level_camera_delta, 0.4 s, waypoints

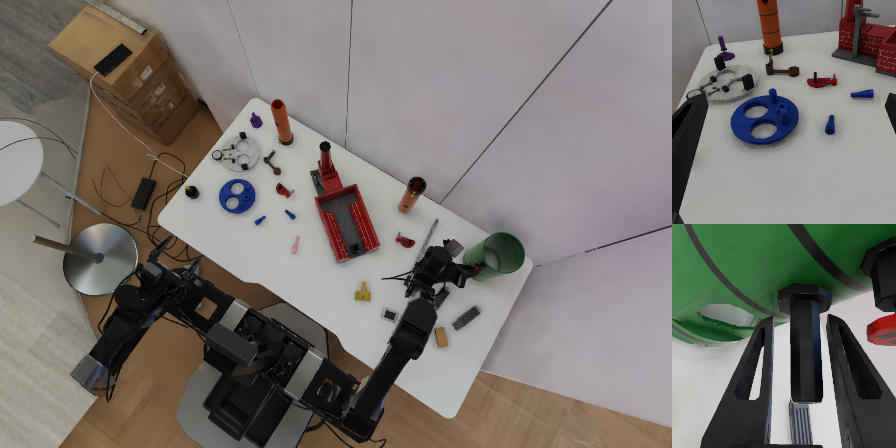R 420 1207 178, 93 35 13, 36 -71 -61, 29. L -433 1088 218, 55 4 83, 83 10 -55, 98. Camera 1323, 0 97 26, 100 0 0

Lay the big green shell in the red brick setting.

R501500500501500500495
